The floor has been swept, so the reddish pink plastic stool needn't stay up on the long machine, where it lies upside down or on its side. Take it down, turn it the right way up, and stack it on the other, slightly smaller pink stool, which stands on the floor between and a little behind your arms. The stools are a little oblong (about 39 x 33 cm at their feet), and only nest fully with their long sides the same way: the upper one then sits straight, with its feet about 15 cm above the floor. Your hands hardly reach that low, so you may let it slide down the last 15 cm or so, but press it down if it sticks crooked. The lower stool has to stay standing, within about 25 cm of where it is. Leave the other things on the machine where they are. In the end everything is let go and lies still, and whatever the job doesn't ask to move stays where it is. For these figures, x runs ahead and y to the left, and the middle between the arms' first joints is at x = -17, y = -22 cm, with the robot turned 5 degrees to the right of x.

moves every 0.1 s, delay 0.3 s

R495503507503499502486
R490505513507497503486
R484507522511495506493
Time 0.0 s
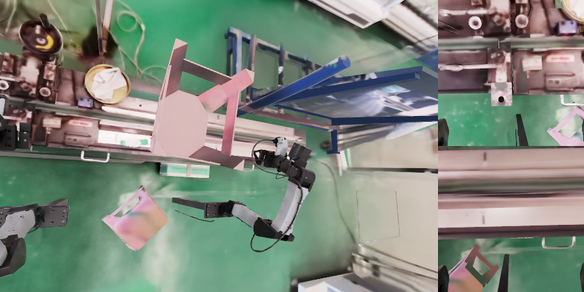C560 R667697284501590544600499499098 L445695289500587549600501497098

R477506524514493508500
R472506528517491511500
R469508529517490513500
R475504518512492511500
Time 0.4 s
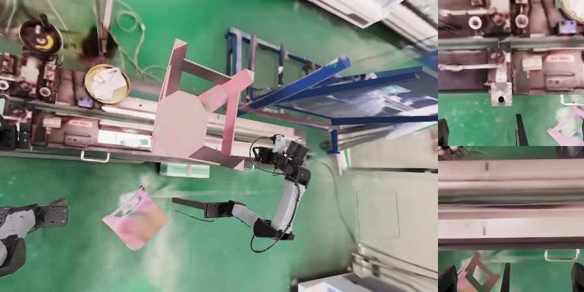C560 R665701292498585552600501501085 L445695289500587549600501497098

R475505518511491511500
R475503524515490512500
R474506527516488513500
R473509524515487514500
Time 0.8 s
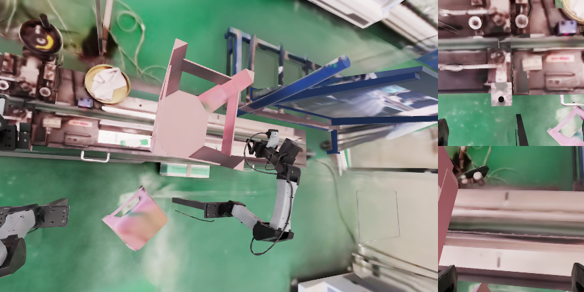C560 R660705302488575564599509509085 L445695289500587549600501497098

R474510521514487513500
R475513518512487513500
R475516515510487512500
R474517514510488512500
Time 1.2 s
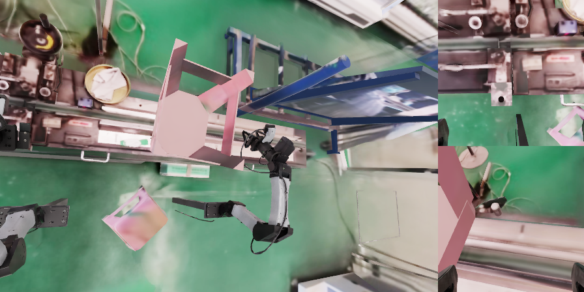C560 R655708312474558577597515521085 L445695289500587549600501497098

R473516512509489511500
R471516511508489511500
R472515511508489511500
R474514511507490510500
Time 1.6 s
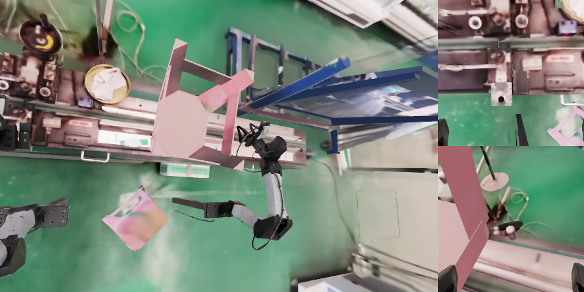C560 R651713319462542582592518533085 L445695289500587549600501497098

R476515510506491510500
R477513510507491510500
R479514508506492509500
R481514506504492508500
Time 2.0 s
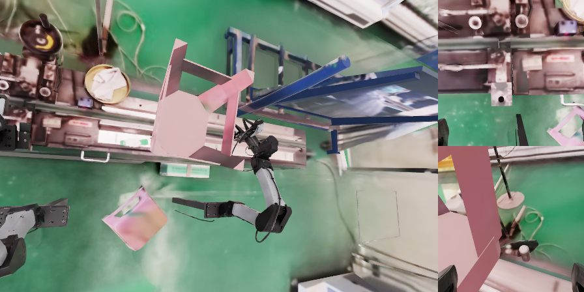C560 R644717326451525584587520545085 L445695289500587549600501497098

R484511503502493507500
R486509502503494506500
R486507501503494505500
R486509500503494505500
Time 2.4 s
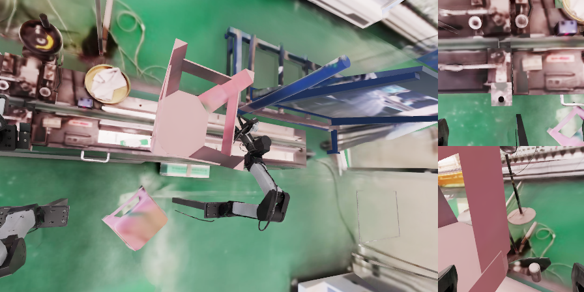C560 R641721329446515583584521550085 L445695289500587549600501497098

R488508500502494504500
R488509499502494504500
R488508499504494504500
R489507498502495503500
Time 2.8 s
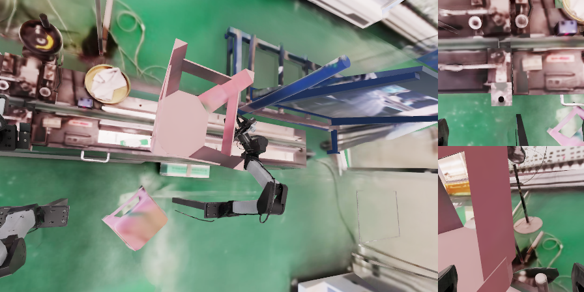C560 R639722330443507582581521555085 L445695289500587549600501497098

R491508498499496502500
R492502498499497501500
R493500498
R494500498
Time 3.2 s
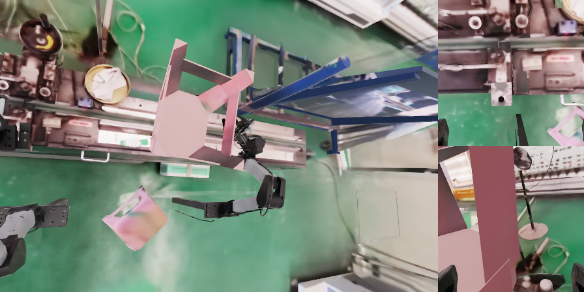C560 R637724330441504580579521557085 L445695289500587549600501497098

R494500498
R494500498
R494500498
R494500498
R495500499
R497500499
hold
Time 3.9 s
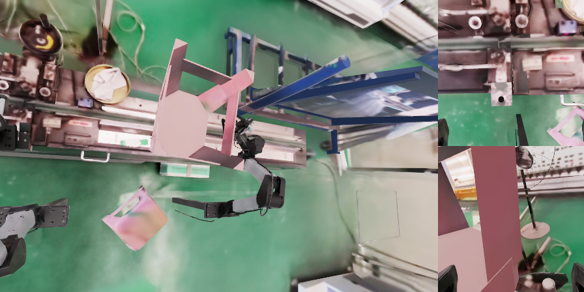C560 R636724330440504580578522558085 L445695289500587549600501497098

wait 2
R491499510
R482498519501499500500
R475495530
R476488539503501501500
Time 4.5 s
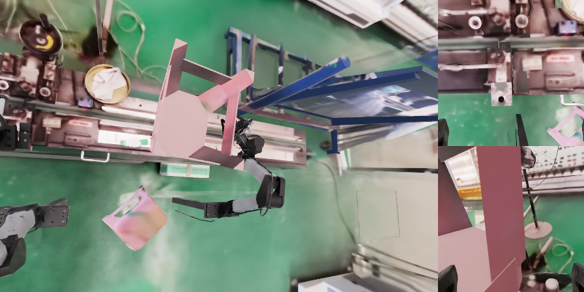C560 R635725330438504579577522559085 L445695289500587549600501497098

R484486535503503501500
R485488535503504500500
R484489536503504500500
R483489536503504500500
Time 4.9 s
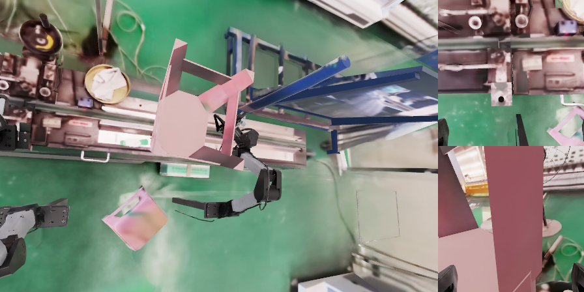C560 R624726338434505575574523563085 L445695289500587549600501497098

R485490533503504500500
R491490527503505500500
R494489524503505500500
R498490518503504500460
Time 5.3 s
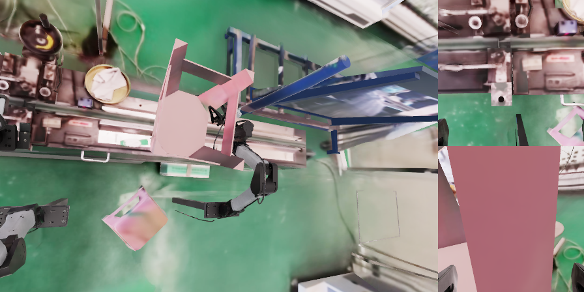C560 R618726346434505575574523564085 L445695289500587549600501497098

R502489514503504500460
R503490511502504500460
R501490507502501500460
R500489507503501501460
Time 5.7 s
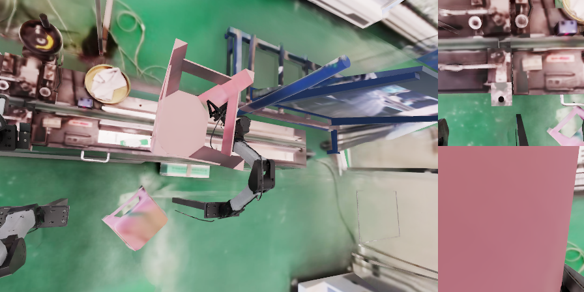C560 R617726350436505577576523561048 L445695289500587549600501497098

R500489507503501501460
R500477507503501505490
R500464506502500510490
R500452506502500514490
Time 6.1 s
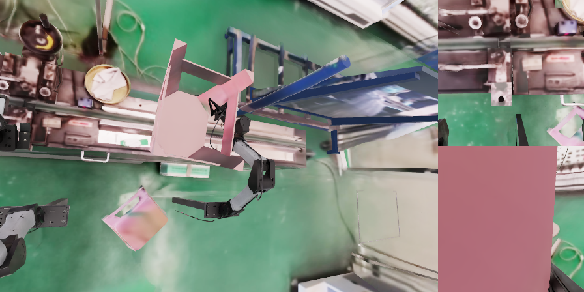C560 R617726351436505577576523561048 L445695289500587549600501497098

R500440506501500519490
R500440506501500518490
R500441506501500518490
R500441506501500518490
R500441506502500518490
R500441506502500518490
R500441506501500518490
R501441506501500518490
R500441506502500518490
R494439504501499518490
R488436502501497518490
R479431499501495518490
R483429499502496518490
R489428501504497518490
R497428503504499518490
R502428505504500518490
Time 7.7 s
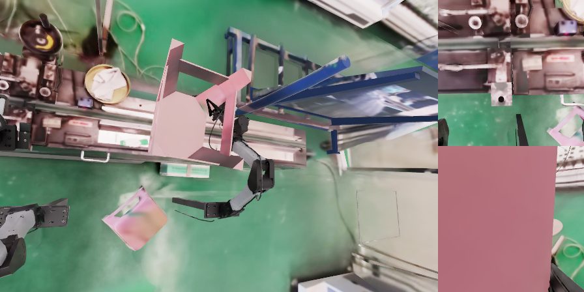C560 R612727349434507575574526562048 L445695289500587549600501497098

R502427505504500518490
R502428505504500518490
R502428505504500518490
R502428505504500518490
R502428505504500518490
R502428505504500518490
R493425500503498518490
R482424493502495517490 L507504498499502497500
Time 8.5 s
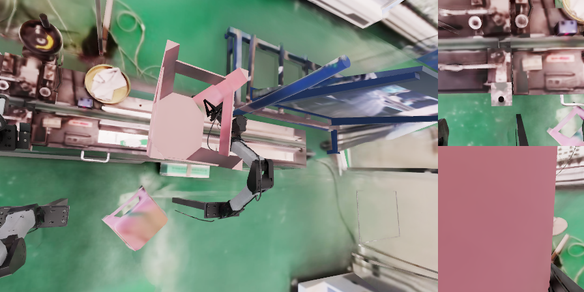C560 R611727349433507574573525563048 L445695289500587549600501497098

R473426485500493515490 L513509495498505495500
R474441484497493514490 L513509495499504495500
R474445480496492512490 L518509493499506493500
R477446479496492511490 L524507492500508492500
